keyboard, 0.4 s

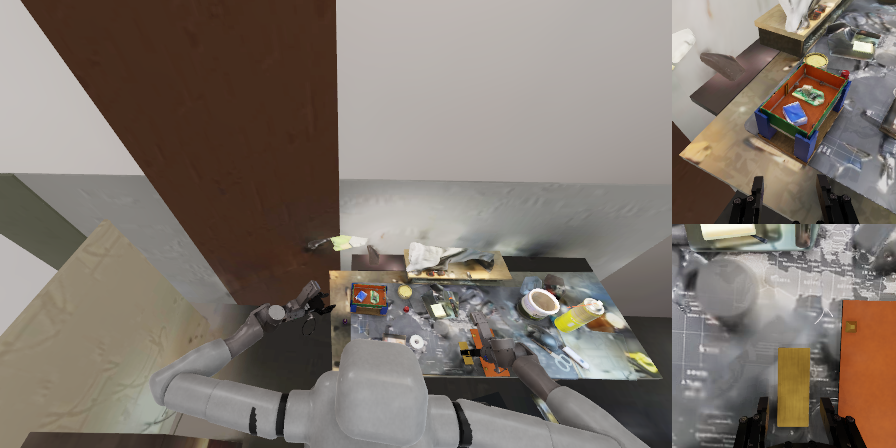R 530 1157 307, -1 97 26, 100 0 3, 48. L -40 1037 475, 75 50 44, 51 0 -86, 50. Camera 1197, -1 76 65, 100 1 0

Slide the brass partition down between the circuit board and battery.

R> a1 f17 s1
